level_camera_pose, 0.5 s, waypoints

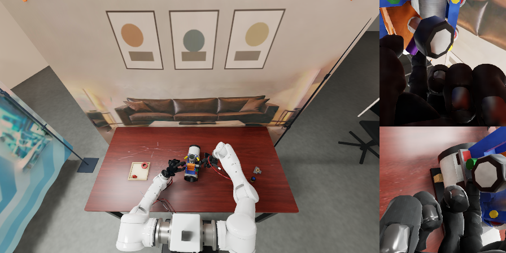R 60 1110 521, -84 2 -54, 1 -100 -5, 47, tips -62 -126 167, -33 -178 166, -30 -151 102, -14 -149 95, -2 -130 70. L -51 1090 520, 99 10 5, 5 -75 66, 19, tips -21 141 198, -7 158 186, -1 133 118, 2 131 100, 14 126 83. Camera 1282, -1 77 63, 100 2 0
R515777380416502446501400495047t500500500i500500500m500500500r500500500l500500500 L487773380599510505505425566019t500500500i500500500m500500500r500500500l500500500

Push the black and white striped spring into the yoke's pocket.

R515777380416502446500400495048t501499500 L487773380599509505504424565021t501500500i500499500
